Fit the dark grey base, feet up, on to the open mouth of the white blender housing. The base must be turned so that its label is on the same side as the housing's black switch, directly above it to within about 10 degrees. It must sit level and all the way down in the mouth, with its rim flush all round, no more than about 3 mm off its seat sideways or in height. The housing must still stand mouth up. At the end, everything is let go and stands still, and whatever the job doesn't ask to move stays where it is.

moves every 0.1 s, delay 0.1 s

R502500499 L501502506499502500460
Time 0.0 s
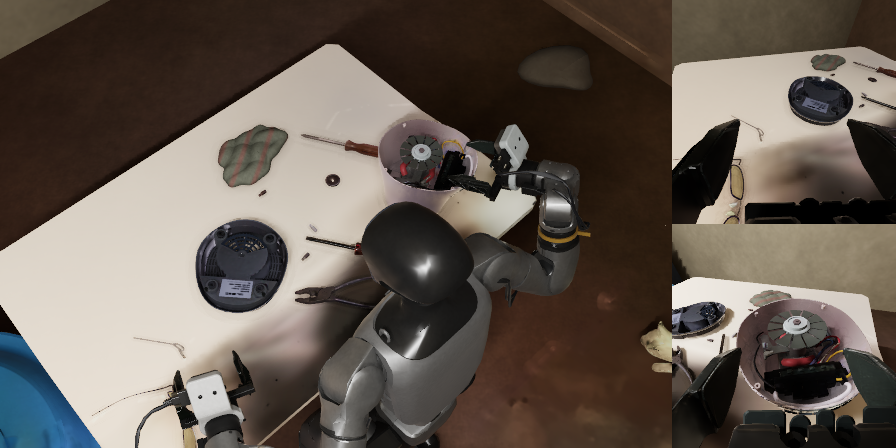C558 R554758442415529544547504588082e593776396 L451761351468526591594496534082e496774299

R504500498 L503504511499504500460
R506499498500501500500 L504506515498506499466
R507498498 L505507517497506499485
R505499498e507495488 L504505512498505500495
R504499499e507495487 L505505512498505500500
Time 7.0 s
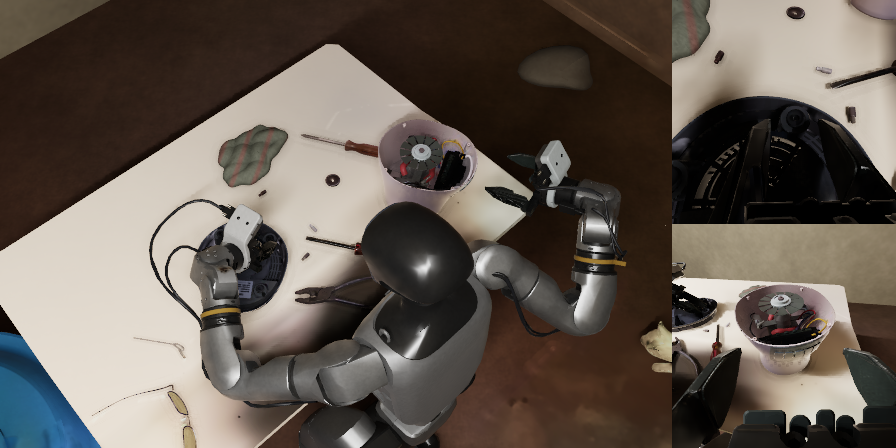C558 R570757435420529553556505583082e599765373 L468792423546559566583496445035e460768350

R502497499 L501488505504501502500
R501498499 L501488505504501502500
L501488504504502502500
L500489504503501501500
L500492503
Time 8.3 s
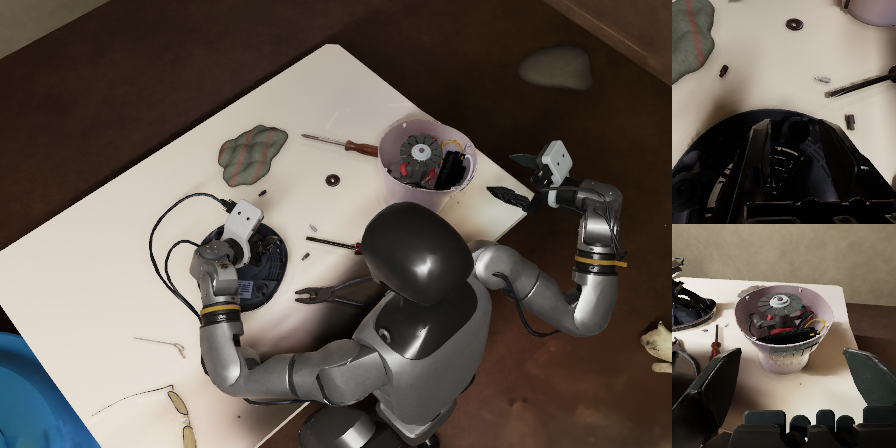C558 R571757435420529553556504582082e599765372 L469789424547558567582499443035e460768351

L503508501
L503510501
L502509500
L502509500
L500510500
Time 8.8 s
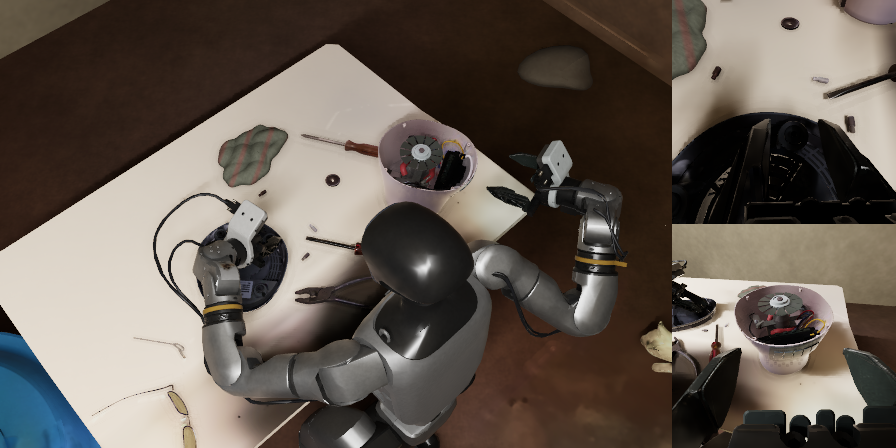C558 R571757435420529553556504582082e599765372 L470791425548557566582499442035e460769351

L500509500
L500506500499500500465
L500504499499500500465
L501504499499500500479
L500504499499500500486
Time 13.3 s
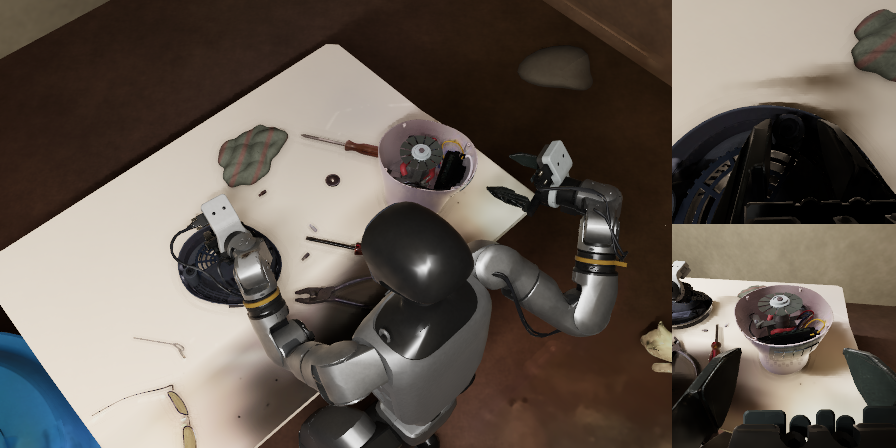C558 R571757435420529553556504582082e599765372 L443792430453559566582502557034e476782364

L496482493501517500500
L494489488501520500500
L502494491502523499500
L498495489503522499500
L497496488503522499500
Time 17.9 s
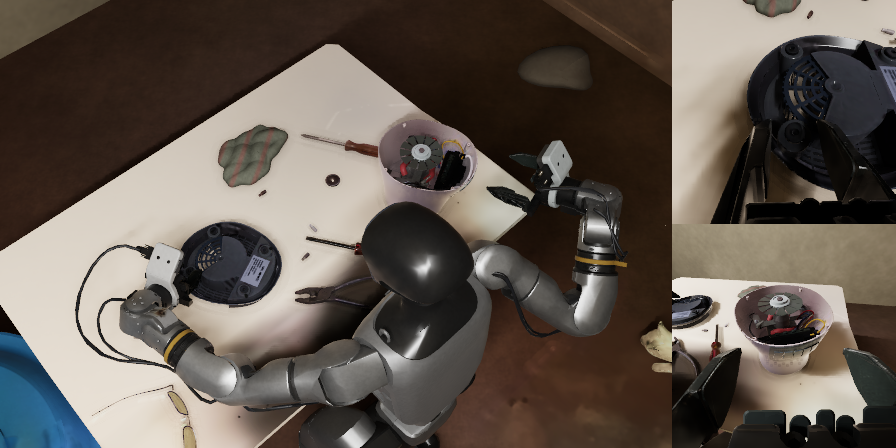C558 R571757435420529553556504582082e599765372 L434792408532554578593499463034e458764346

L501506500499500500466
L501506499499499499480
L501506499499500499486
L501506500499500499486
L500500500500500500486
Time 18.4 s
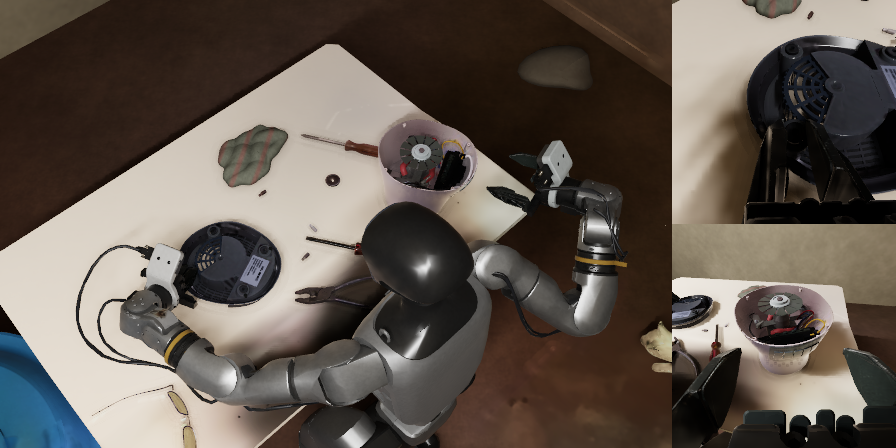C558 R571757435420529553556504582082e599765372 L434792408532553579593500463015e458765346

hold
hold
hold
hold
L501488500
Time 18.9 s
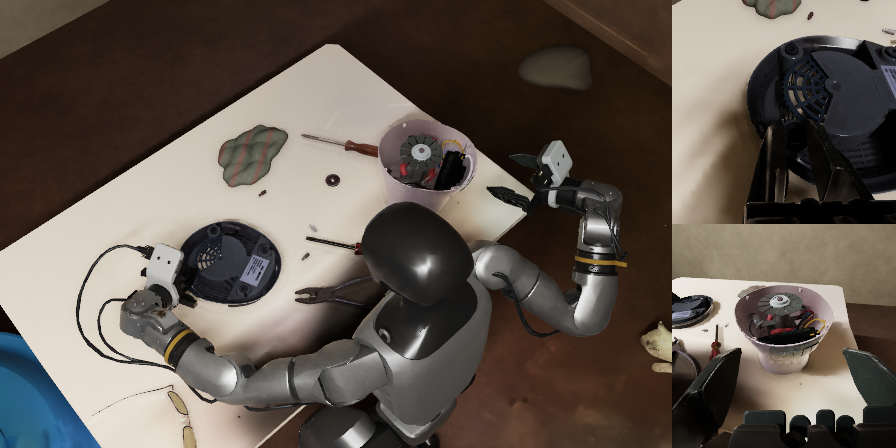C558 R571757435420529553556504582082e599765372 L434792408531553579593500463015e458764346

L502476501
L511459508
L522447517502500499490
L533446525
L540450528502499497490
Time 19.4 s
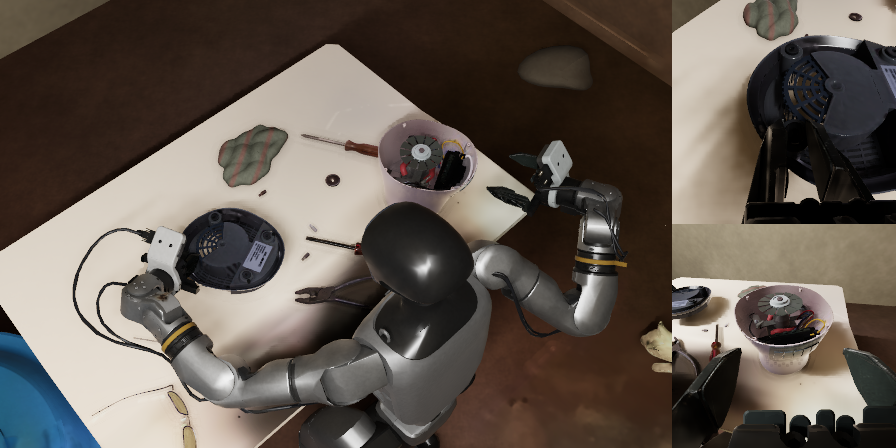C558 R571757435420529553556504582082e599765372 L439778412530555578594500465015e457760345

L543455530502499497490
L545457530501500497490
L544457530
L543458529500499498490
L542462528500498498490
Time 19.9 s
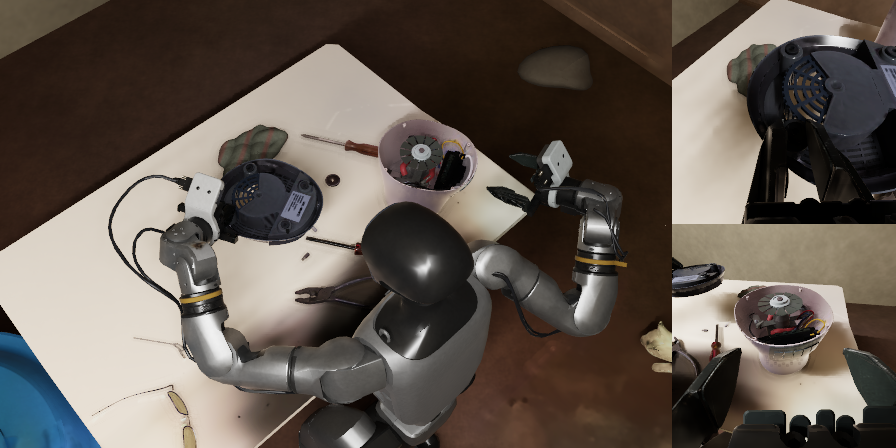C558 R571757435420529553556504582082e599765372 L458760426530554579594498465015e458753355

L542465529500497498490
L539474527
L534481525
L529487524500498498490
L531489525
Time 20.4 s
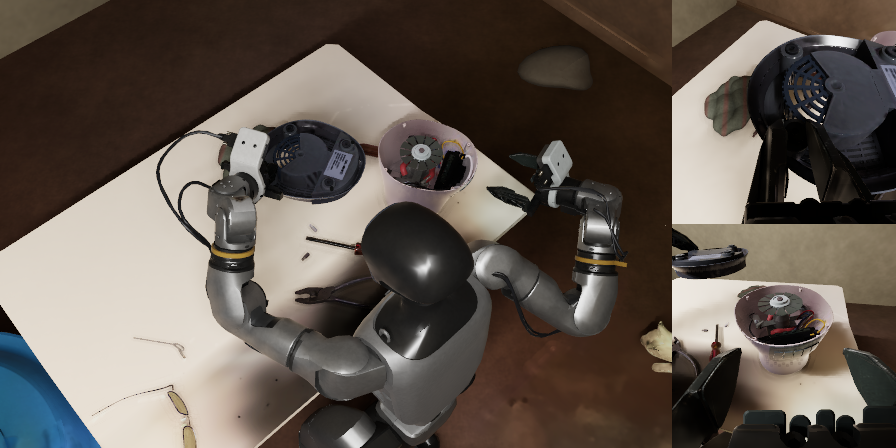C558 R571757435420529553556504582082e599765372 L475751438530555578594496467015e464748370

L532492525502498499490
L530494525502498500490
L519493517e513494513
L521493513
L530494513502499500490
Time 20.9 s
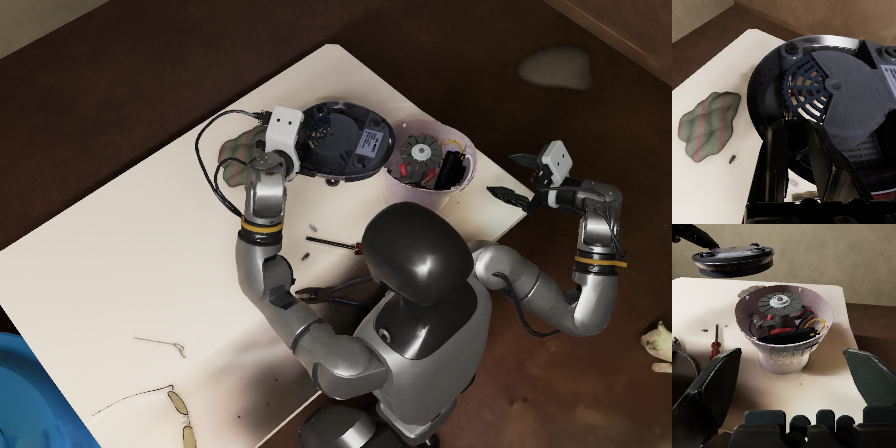C558 R571757435420529553556504582082e599765372 L485750447527555579596496471015e473747380

L544495514
L540492508
L538493502
L542493498502499500490
L534493497
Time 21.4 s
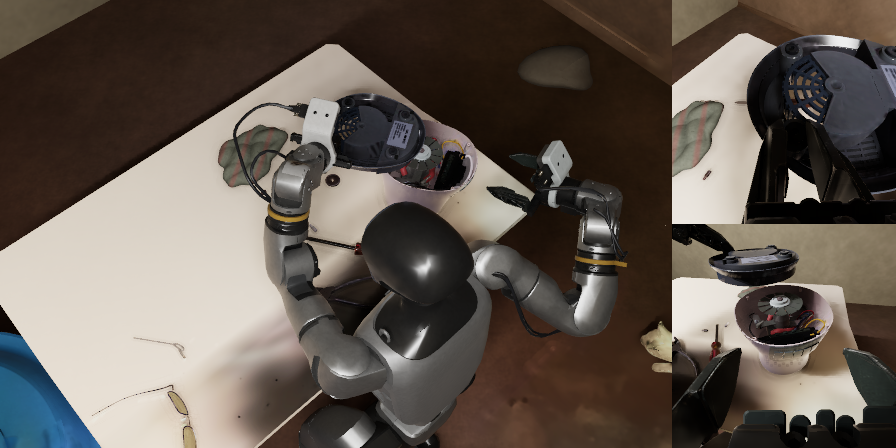C558 R571757435420529553556504582082e599765372 L503750450525555580596497472015e482748386

L533495495
L529498496
L537500494
L531500495
L519499496500500499490
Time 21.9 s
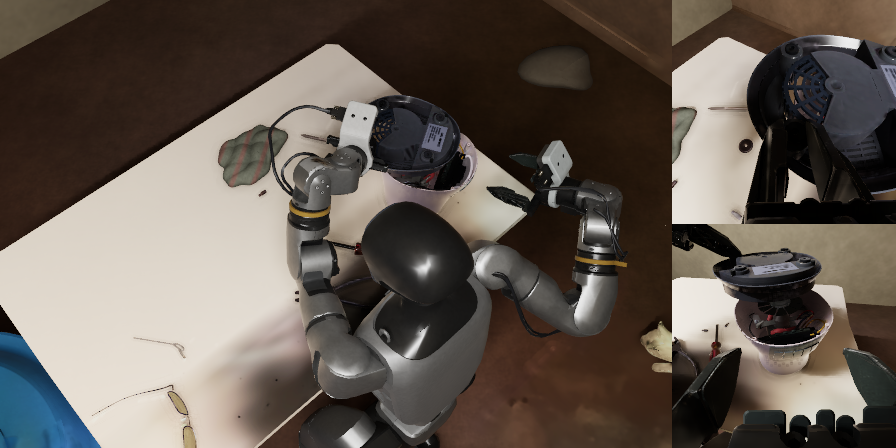C558 R571757435420529553556504582082e599765372 L516750448526554580596497470015e489750388

L517500497
L515502497e498501499
L515503498e495501499
L514503498
L516502498
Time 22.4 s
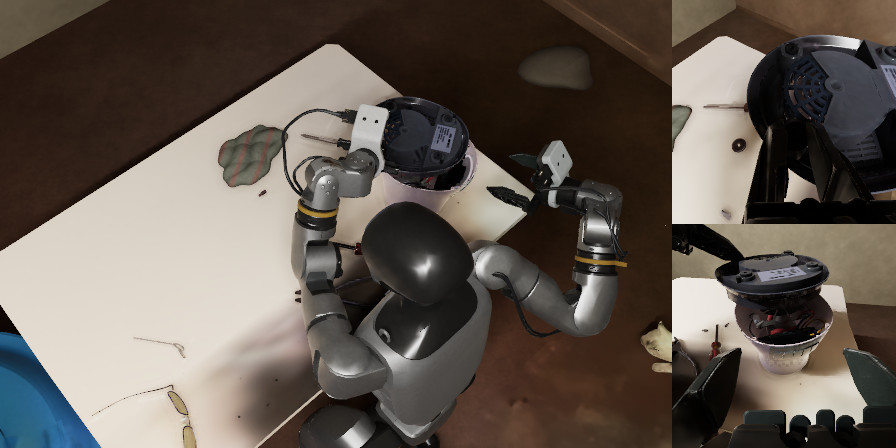C558 R571757435420529553556504582082e599765372 L521751447525554580596497471015e491752389

L514501498
L512501498
L513502498
L511500498e498499499
L507499499e496498499
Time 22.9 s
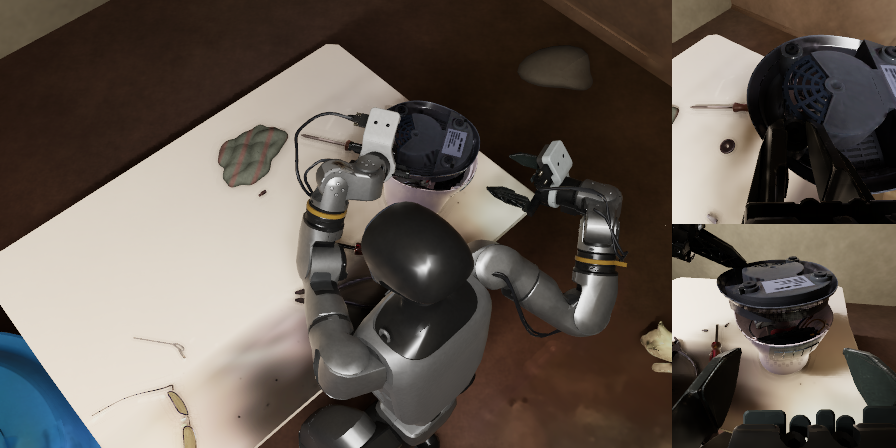C558 R571757435420529553556504582082e599765372 L524752447526554580596497471015e492753389

L507499499
L508498499
L507498499
L507497499
L505498499
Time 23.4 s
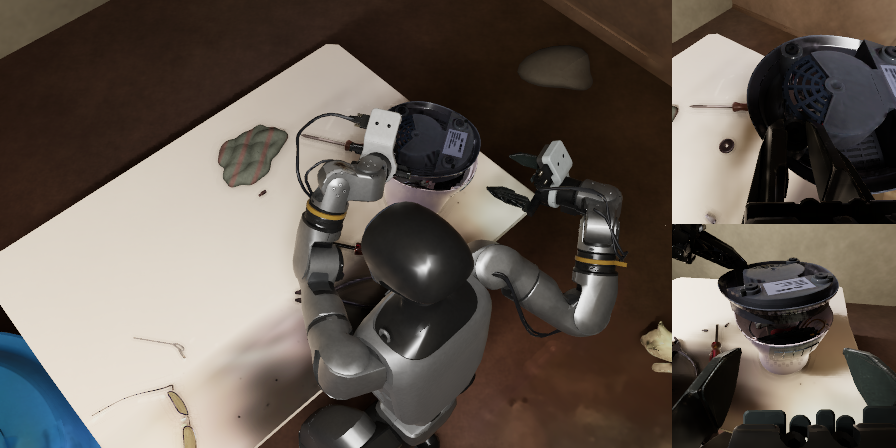C558 R571757435420529553556504582082e599765372 L525752447526554580596497471015e491752389

L503499500
hold
hold
hold
hold
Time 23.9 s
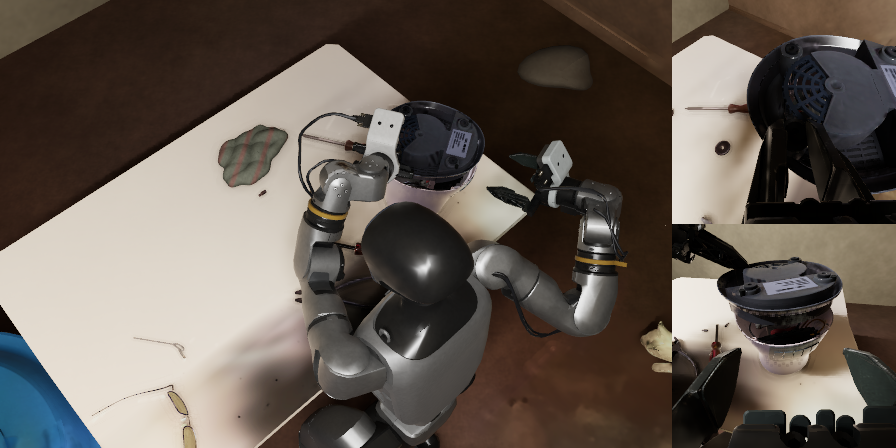C558 R571757435420529553556504582082e599765372 L526752447527553580595497470015e491753389

L500502500
L501505500
L501505500
L501506500501500501490
L501506500
L501506500
L501506501501500501490
